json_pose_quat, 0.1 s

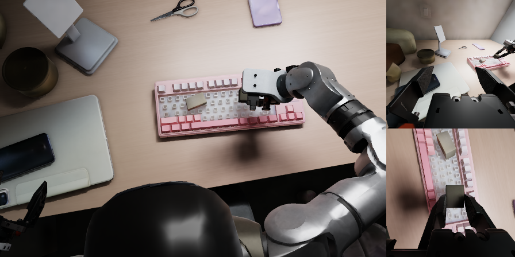R 288 -189 72, 22 48 -85, 96 -24 11, 30. L 164 273 198, 88 -40 -25, -39 -92 11, 82. Camera 86 -22 735, 22 -4 -98, -17 -99 0
{"right": {"position": [0.288, -0.189, 0.072], "rotation": [0.123, -0.749, -0.603, -0.245], "gripper": 0.030}, "left": {"position": [0.164, 0.273, 0.198], "rotation": [0.164, 0.780, -0.124, 0.591], "gripper": 0.082}}

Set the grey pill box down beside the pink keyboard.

{"right": {"position": [0.256, -0.155, 0.070], "rotation": [0.138, -0.741, -0.617, -0.228], "gripper": 0.023}, "left": {"position": [0.163, 0.273, 0.198]}}
